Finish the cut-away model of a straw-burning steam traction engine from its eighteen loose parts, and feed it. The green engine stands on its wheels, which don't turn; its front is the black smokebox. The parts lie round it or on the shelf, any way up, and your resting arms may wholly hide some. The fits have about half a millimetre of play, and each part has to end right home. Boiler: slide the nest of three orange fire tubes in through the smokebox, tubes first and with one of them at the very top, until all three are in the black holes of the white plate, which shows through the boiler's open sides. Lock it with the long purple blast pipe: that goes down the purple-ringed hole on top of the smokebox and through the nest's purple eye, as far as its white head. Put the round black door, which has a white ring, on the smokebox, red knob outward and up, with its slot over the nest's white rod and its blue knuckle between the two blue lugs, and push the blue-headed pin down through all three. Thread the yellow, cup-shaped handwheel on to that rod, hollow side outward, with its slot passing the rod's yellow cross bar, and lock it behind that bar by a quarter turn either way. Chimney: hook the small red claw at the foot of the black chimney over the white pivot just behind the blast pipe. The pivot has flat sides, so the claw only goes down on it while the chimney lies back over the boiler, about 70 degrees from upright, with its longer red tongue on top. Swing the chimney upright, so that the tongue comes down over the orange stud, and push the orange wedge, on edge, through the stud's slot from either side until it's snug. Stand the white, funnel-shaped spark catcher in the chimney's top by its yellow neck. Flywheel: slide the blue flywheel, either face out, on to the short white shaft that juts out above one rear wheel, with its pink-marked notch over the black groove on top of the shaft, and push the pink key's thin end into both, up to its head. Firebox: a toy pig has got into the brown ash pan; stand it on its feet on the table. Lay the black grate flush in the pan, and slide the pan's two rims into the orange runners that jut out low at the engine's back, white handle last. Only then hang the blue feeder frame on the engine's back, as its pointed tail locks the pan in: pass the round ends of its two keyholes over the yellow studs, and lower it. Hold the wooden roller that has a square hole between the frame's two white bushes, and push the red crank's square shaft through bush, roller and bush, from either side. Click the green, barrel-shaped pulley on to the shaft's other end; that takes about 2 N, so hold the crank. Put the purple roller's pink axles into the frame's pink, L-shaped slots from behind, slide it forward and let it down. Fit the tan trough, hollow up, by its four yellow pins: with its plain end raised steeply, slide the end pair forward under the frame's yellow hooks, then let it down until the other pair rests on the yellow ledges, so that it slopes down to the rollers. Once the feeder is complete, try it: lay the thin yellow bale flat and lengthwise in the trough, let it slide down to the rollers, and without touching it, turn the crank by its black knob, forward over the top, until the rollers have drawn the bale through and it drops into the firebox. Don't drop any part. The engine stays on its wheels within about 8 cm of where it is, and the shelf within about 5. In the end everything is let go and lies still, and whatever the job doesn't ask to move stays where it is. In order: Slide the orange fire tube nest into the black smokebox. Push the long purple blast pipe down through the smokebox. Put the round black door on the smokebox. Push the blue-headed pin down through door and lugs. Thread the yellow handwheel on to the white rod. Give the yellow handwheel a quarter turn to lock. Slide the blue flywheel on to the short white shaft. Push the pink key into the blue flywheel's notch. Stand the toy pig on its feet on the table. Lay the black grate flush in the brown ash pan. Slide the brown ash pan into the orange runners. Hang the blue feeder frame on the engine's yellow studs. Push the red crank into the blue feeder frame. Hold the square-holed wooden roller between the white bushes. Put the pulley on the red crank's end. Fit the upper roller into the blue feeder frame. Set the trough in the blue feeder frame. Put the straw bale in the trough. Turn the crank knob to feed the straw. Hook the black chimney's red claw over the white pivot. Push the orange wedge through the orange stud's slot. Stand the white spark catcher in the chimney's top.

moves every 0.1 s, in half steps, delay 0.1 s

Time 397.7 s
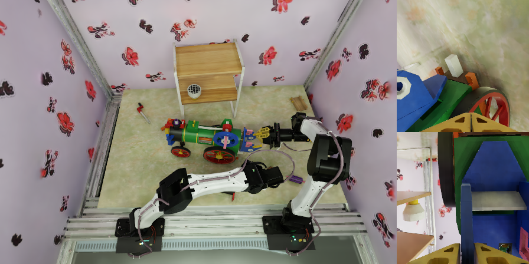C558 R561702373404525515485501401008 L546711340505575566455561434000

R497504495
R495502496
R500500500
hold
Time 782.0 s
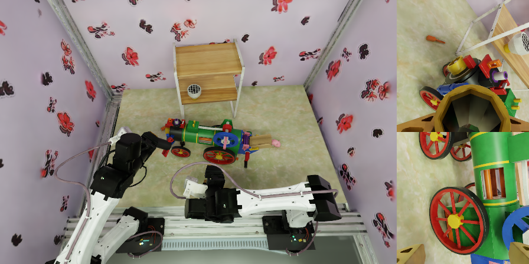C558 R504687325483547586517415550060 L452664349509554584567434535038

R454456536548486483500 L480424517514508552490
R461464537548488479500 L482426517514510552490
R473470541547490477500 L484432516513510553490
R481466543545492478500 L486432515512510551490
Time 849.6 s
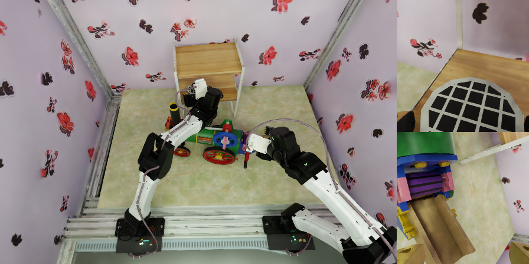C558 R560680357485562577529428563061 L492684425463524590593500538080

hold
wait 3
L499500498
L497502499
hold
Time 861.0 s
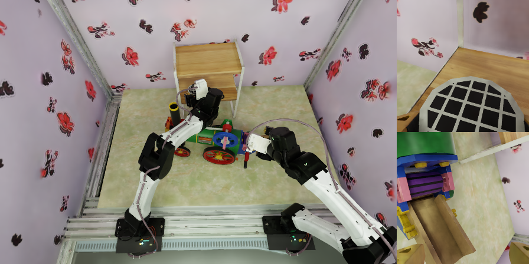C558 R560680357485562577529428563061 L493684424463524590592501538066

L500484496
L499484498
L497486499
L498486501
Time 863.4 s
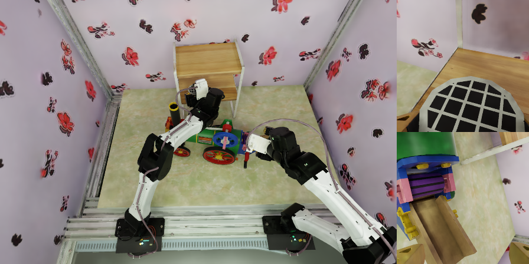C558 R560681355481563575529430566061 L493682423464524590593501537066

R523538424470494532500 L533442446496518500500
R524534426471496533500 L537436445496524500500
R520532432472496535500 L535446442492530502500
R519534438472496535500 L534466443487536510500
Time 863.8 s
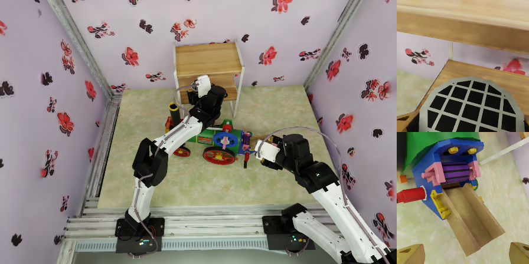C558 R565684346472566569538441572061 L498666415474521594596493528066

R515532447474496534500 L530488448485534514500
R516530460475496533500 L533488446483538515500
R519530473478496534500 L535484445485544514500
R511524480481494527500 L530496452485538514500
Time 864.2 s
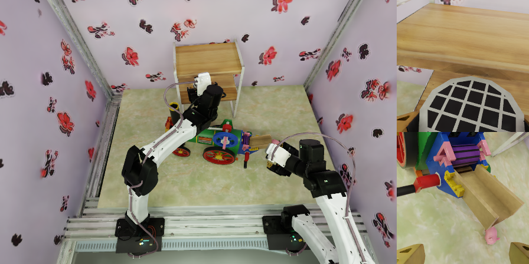C558 R572688342466567566552455573061 L501657407489522597599494512066

R511524496482494529500 L526488450488542514500
R514530512482496532500 L523486449488546514500
R523538535476502538500 L522488443488552514500
R518540547475500540500 L518480440488556512500
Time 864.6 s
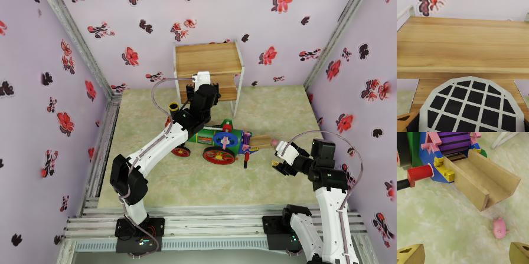C558 R578692345461569561561469573061 L503648400508522597600494493066

R512538556475500540500 L512484442488558512500
R514536559476502538500 L505490446488560512500
R507512543488500528500 L497504448488560512500
R500482528503500517500 L497514448488562512500
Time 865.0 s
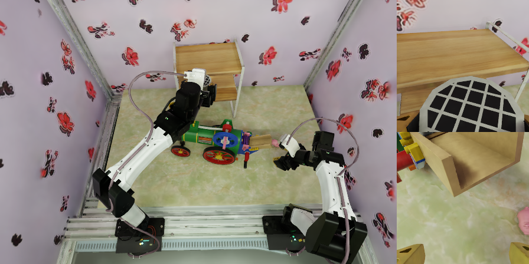C558 R581705352450573547566496575061 L501637391532520593595494469066

R496462516511498510500 L492520447488564512500
R495464512510498508500 L489520446490566511500
R497466511507500508500 L480524447490566511500
R496470509507500508500 L477528446489568509500
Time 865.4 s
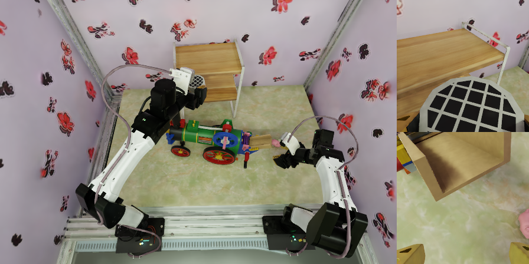C558 R581703354449571549565495575061 L494633385553520582584496446066

R497476506504500507500 L470532446490568506500
R497488499 L466536446490568506500
R498496497 L487540454489554504500
R498500497 L488542460489546504500
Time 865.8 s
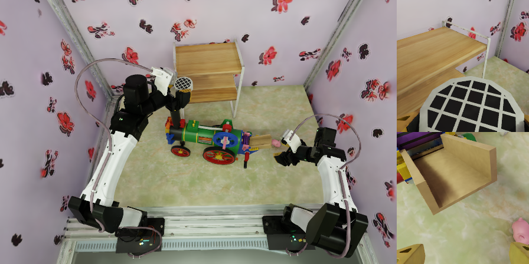C558 R581700355447568551565494575061 L483633381570521568570497429066

R500502496 L488540468489538502500
R500502496 L479540475489534502500
R500504496 L472538484491526501500
R500504496 L490538483489522502500
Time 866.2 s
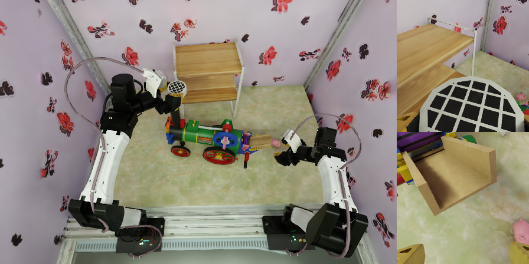C558 R581700355447568551566495575061 L479633378577521560561498421066

L497540490489516502500
L498542497488512500500
L490544503488508500500
L488544507487504501500
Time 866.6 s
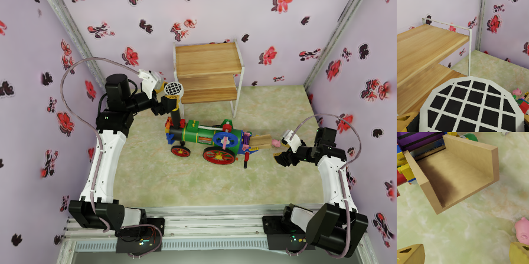C558 R581700354447568551566496575061 L477634377580521557558499419066

L489540509489504502500
L491538508491504501500
L493540509491504501500
L497538506489504502500
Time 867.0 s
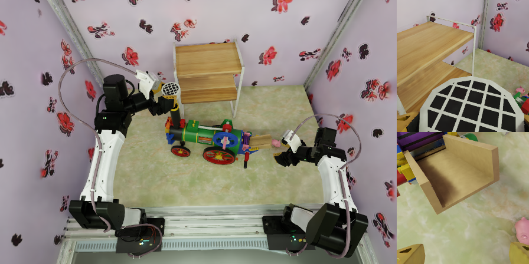C558 R581700354447568551566496575061 L475636378578522558560499420066

L500532504491506501500
L502528503493506500500
L502528503491506501500
L502528503490506499500
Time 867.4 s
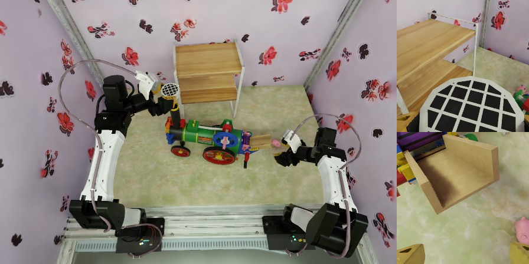C558 R581700354447568551566496575061 L474636378578522558560499420066

L502528503490506499500
L503528505490504499500
L503528505491504501500
L501524506491502501500
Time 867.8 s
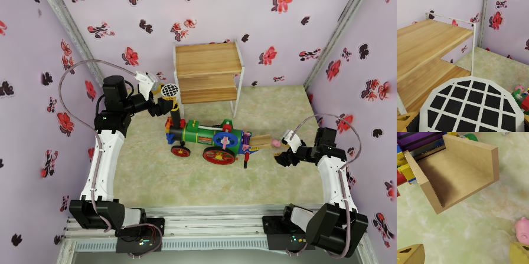C558 R581700354447568551566496575061 L475637378579522557558499419066

L501518506493502500500
L499512503
L500506500
hold
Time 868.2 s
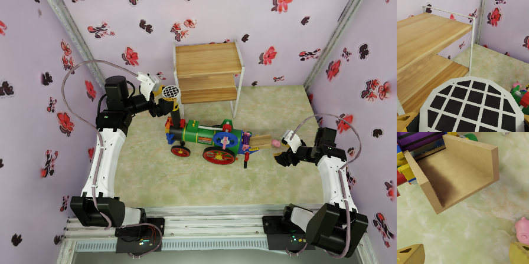C558 R581700354447568551566496575061 L475640379580524555557496418066

hold
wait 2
R489502474498494508500
R477506446496488516500
R491510441511486519500
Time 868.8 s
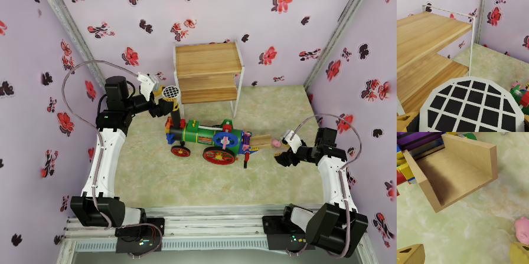C558 R581700353446567551566496575061 L475640379580524555557496418066

R502518443527486519500
R498524485526488520500
R486522520521486520500
R476516542516486519500
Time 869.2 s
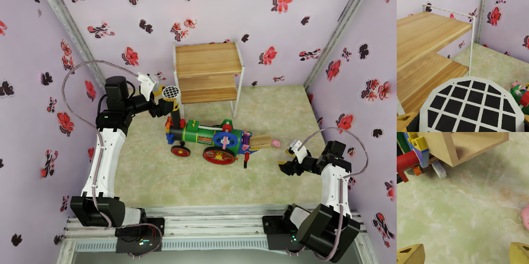C558 R584704348441559555567498575061 L475640379580524555557496418066

R481514546512488516500
R478512538507490517500
R476512530502492515500
R475510524499494514500
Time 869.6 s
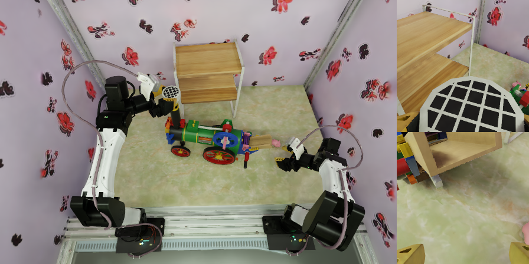C558 R583707354436555554564499577061 L475640379580524555557496418066

R474508520497494515500
R477510516496494514500
R477510516495494515500
R477508516496494514500
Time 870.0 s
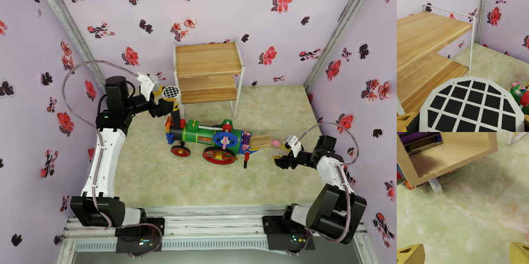C558 R581709356434554552563503577061 L475640379580524555557496418066

R479504515498494513500
R484500512499494510500
R486496508501494509500
R485494506502494508500
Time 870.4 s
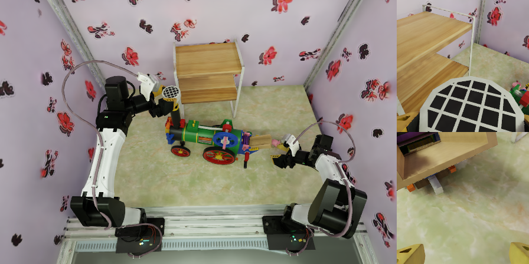C558 R580711357432554550563507578061 L475640379580524555557496418066

R485492506504494507500
R486490508504494507500
R490492506503496505500
R494494506
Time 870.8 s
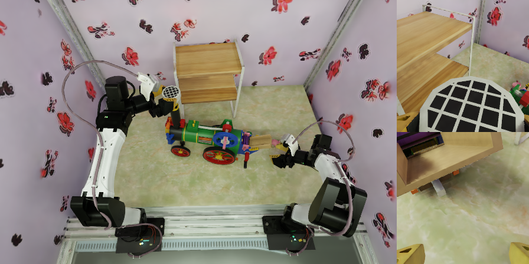C558 R578711357430552549561508579061 L475640379580524555557496418066

R499494505
R500494504
R501496502
hold
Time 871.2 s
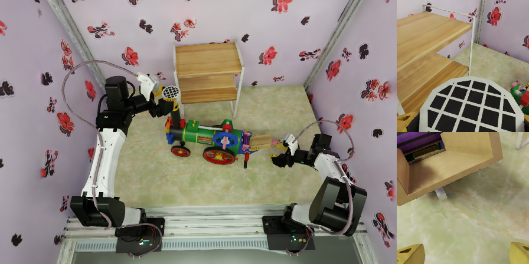C558 R578709358429551549561508579061 L475640379580524555557496418066

hold
hold
R495488473487500505500
R489476446475498512500
R488474444477498511500
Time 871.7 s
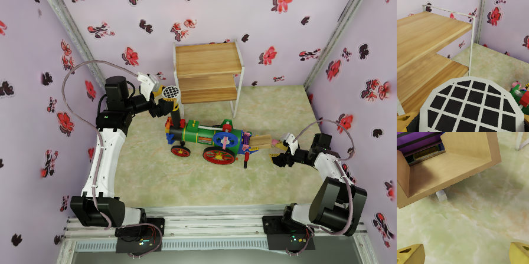C558 R578708357428551547560512579061 L475640379580524555557496418066

R483438447484496509500
R480404454491494505500
R467374464496492505500
R451368464494490506500
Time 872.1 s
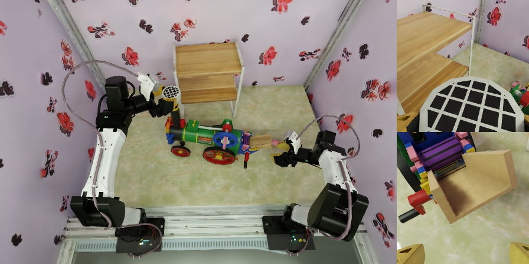C558 R577695354427551545559514580061 L475640379580524555557496418066

R431382462489488509500
R421390465481488511500
R418394472479490512500
R416396480479492512500
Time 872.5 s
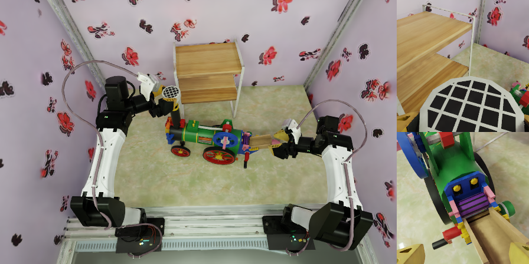C558 R564675353421549538550514586061 L475640379580524555557496418066

R412404485477492511500
R411410490476494510500
R409420500475494508500
R408430510474496506500
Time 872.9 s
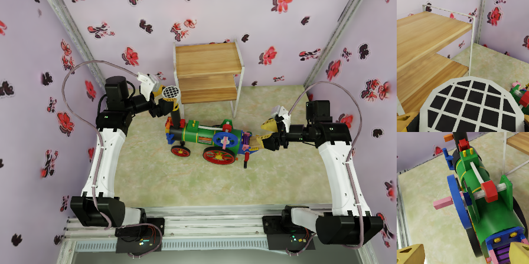C558 R547656350414544525537522590061 L475640379580524555557496418066

R405438521477496504500
R402438527480496505500
R413450533486498504500
R422460537488500503500
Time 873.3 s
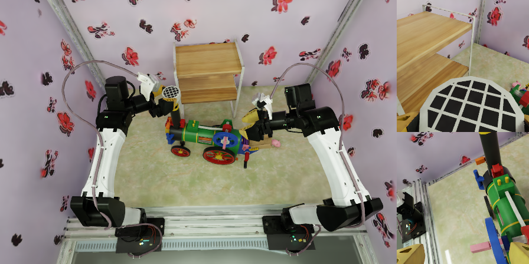C558 R529644350409541511526534590061 L475640379580524555557496418066

R429468537492502502500
R455480534496504500500
R453482535498504501500
R445482537498502501500
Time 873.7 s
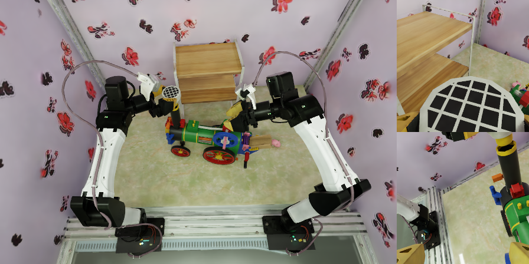C558 R519640353408539504521541589061 L475640379580524555557496418066

R426476539499498503500
R447488536
R448496542503502501500
R444496547505502504500
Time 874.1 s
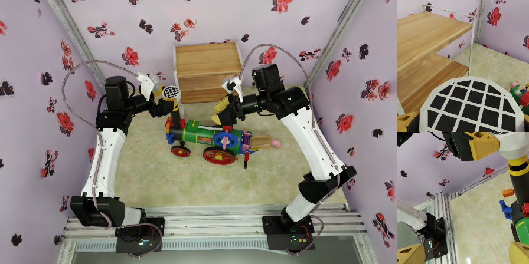C558 R509637356407537498516544588061 L475640379580524555557496418066

R430492551508500505500
R440498547508500505500
R455512545505504501500
R471520541504506500500
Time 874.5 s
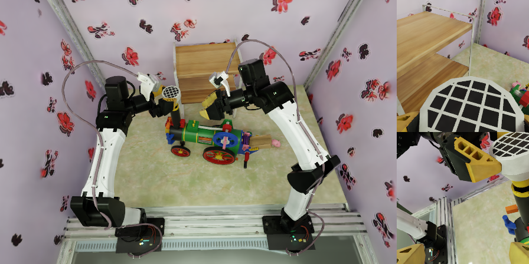C558 R499637361406534494511545589061 L475640379580524555557496418066

R475522536504506500500
R475522536504506500500
R478522534506506499500
R480522533506504499500
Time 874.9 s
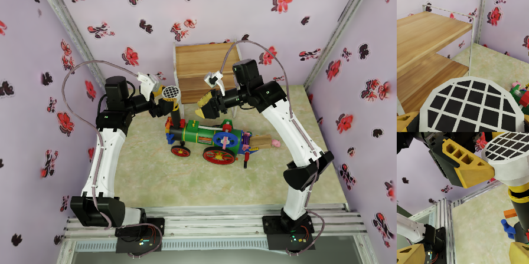C558 R496639363406534493510546588061 L475640379580524555557496418066

R482522532505504497500
R483520531506506499500
R484516528506504499500
R486514524506504499500
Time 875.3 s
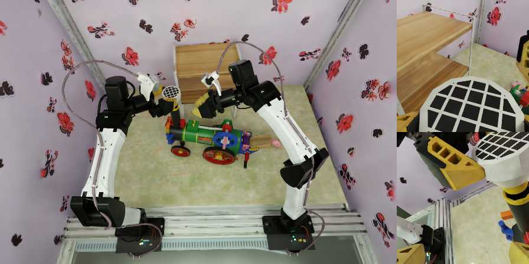C558 R494641364406534493510546588061 L475640379580524555557496418066

R488516523505506497500
R490514522506506499500
R493508520506506499500
R495508519506506499500
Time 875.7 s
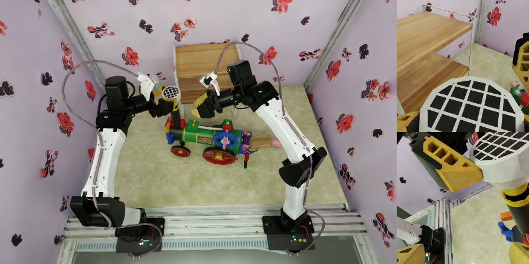C558 R493642365406534492510547588061 L475640379580524555557496418066

R495510519506506499500
R495510519506506499500
R497510518505506497500
R497512515502506496500
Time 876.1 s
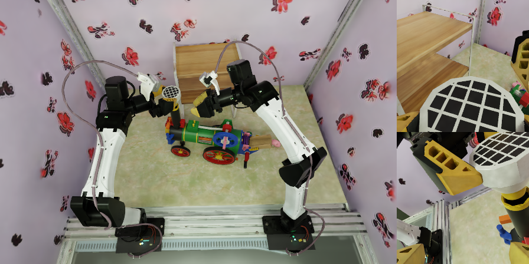C558 R493642366406534494510545589061 L475640379580524555557496418066

R498514513
R498510508
R499506503
R500506500
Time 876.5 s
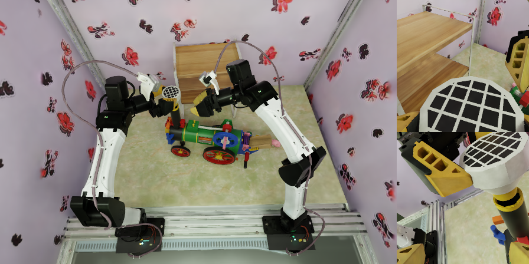C558 R493643367406535496513544589061 L475640379580524555557496418066

R500504500
R499504498
hold
hold
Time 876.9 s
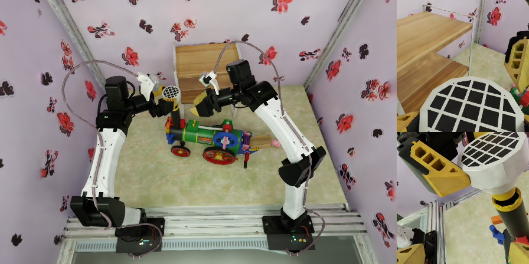C558 R493643367406535496513544589061 L475640379580524555557496418066

L502504499502500503500
L504510500503500505500
L504512500504500507500
L503510501504498507500
L503504498506500506500
L503500498505500504500
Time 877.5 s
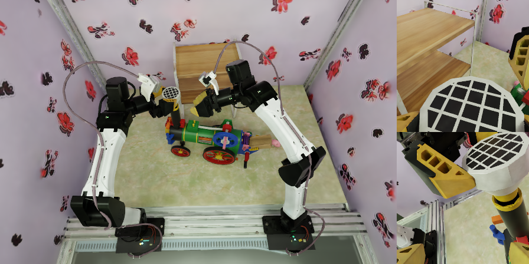C558 R493643367406535496513544589061 L474642379579525556559496419066

L502500496
L504498495
L504498495
L504498495
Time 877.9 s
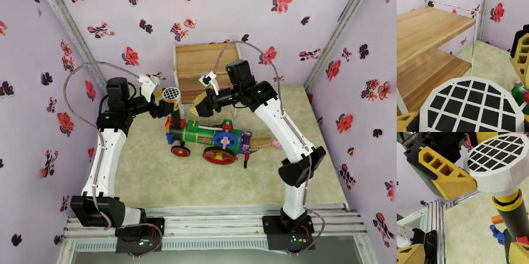C558 R493643367406535496513544589061 L475642379579526556559497419066

hold
L500500500
hold
L501502502
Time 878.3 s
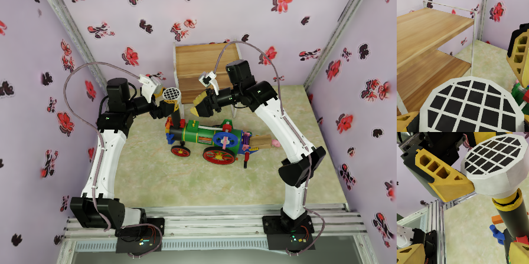C558 R493643367406535496513544589061 L475642379579526556558499419066

hold
L501502502
hold
L500500500
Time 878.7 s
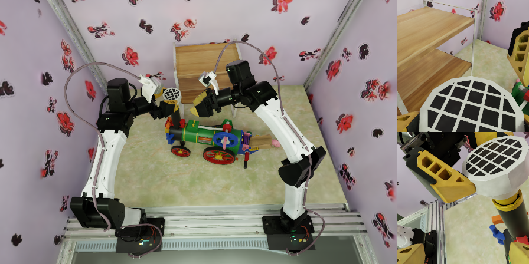C558 R493643367406535496513544589061 L475642379579526556558499419066

L500502500
hold
hold
L500500500
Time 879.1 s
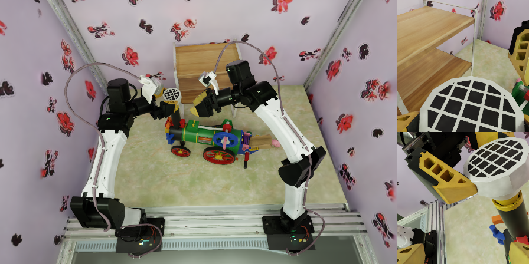C558 R493643367406535496513544589061 L475643379579526556558499419066

hold
hold
hold
L500502500
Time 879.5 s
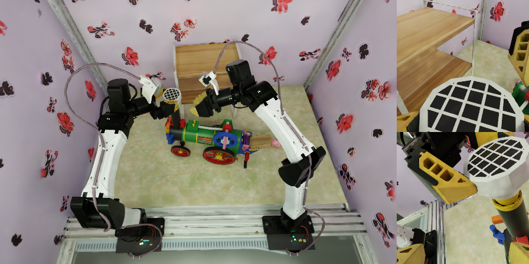C558 R493643367406535496513544589061 L475643379579525556558499419066

L500504500
L497504499
L496504500
L496506500
L496508500
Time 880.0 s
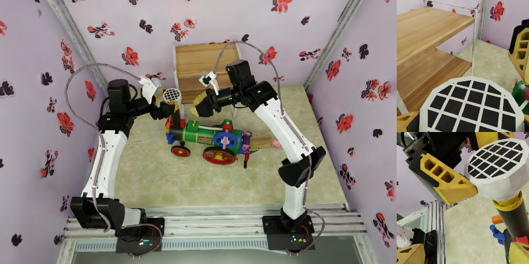C558 R493643367406535496513544589061 L475643379579526556558499419066

L496512500
L496516500
L496522500
L497528502
